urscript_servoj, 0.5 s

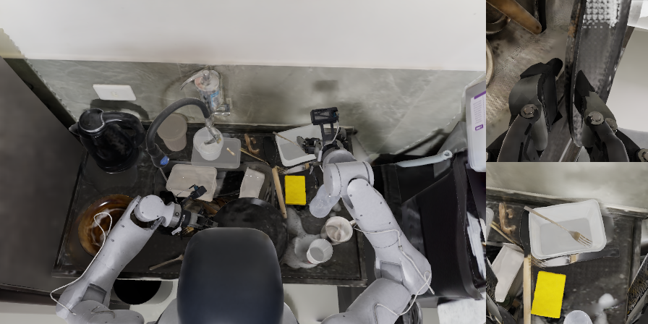R joints -18 -42 54 -109 -37 31 80, 561 -241 280, 80 12 -59, 15 -99 1, 121. L joints 63 -52 -59 -99 -14 9 -71, 342 60 17, -8 -87 -49, -12 -48 87, 10. Camera 59 -27 1173, 42 1 -91, 3 -100 0
servoj([-0.3180, -0.7336, 0.9343, -1.8961, -0.6500, 0.5384, 1.4049]) # right
rq_move(0) # right
servoj([1.1044, -0.9087, -1.0384, -1.7227, -0.2418, 0.1608, -1.2324]) # left
rq_move(234) # left

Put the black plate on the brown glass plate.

servoj([1.7743, -0.5454, -1.6627, -2.0708, -0.5359, 0.1189, -1.0550]) # left
rq_move(255) # left
